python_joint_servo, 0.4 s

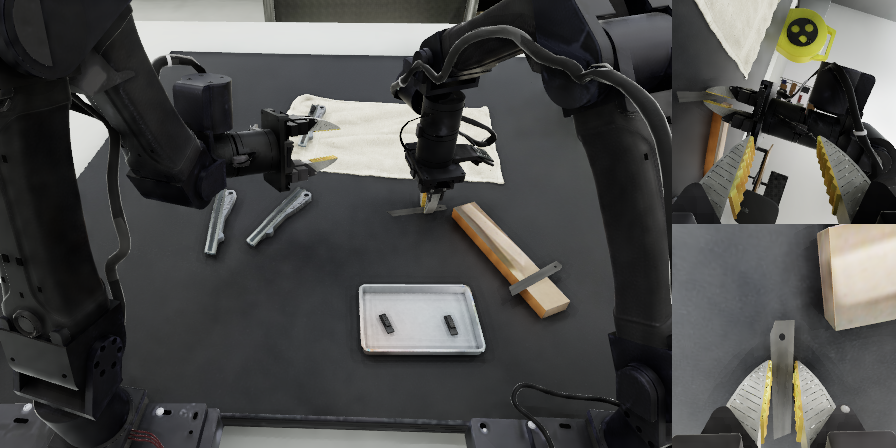R joints 23 133 97 -56 -1 98, 396 -109 13, -3 -1 -100, -97 -24 3, 12. L joints -11 107 33 59 45 -96, 371 53 143, 50 -84 -19, 33 -1 94, 40. Camera -185 19 509, 73 3 -69, 4 -100 0
right.servo_j([0.396, 2.313, 1.686, -0.973, -0.011, 1.708])
right.gripper.move(0.012)
left.servo_j([-0.192, 1.865, 0.568, 1.029, 0.778, -1.672])
left.gripper.move(0.040)

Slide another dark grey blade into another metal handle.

right.servo_j([0.396, 2.303, 1.689, -0.970, -0.011, 1.708])
right.gripper.move(0.009)
